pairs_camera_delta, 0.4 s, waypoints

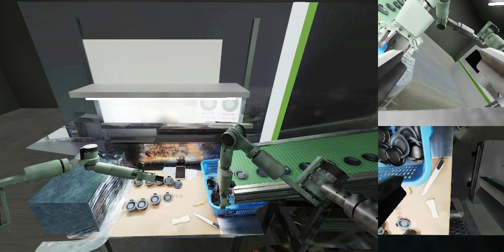R 149 345 720, 0 89 45, 1 45 -89, 75. L -117 213 614, 97 10 -22, -18 -34 -92, 75. Base. Camera 843, 0 -90 -44

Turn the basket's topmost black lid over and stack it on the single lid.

R: position x=+0 y=-1 z=+0 rotation rx=+0.0 ry=-0.1 rz=+0.1 | L: position x=+0 y=+0 z=+0 rotation rx=+0.3 ry=+0.6 rz=+0.7 | base forward=+19 left=+0 turn_left=+0.0
